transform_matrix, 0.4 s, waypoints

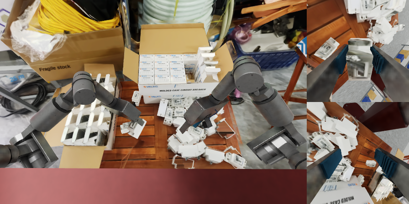R 247 -146 214, -26 31 -91, -44 80 40, 67. L 289 70 165, -11 -47 -88, -46 -76 47, 38. Base. Head 0 62. Camera 60 0 782, 47 0 -88, 0 -100 0
right matrix: -0.860 -0.441 -0.257 0.247 -0.506 0.805 0.311 -0.146 0.069 0.398 -0.915 0.214; gripper: 0.067
left matrix: 0.881 -0.460 -0.111 0.289 -0.454 -0.756 -0.471 0.070 0.133 0.465 -0.875 0.165; gripper: 0.038
base: 0.000 0.000 0.000
head: 0.000 1.080

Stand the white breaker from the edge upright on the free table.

right matrix: -0.665 -0.696 -0.272 0.216 -0.719 0.695 -0.021 -0.237 0.204 0.182 -0.962 0.183; gripper: 0.066
left matrix: 0.551 -0.828 -0.107 0.262 -0.829 -0.527 -0.187 0.091 0.098 0.192 -0.977 0.134; gripper: 0.000
base: 0.000 0.000 -0.001
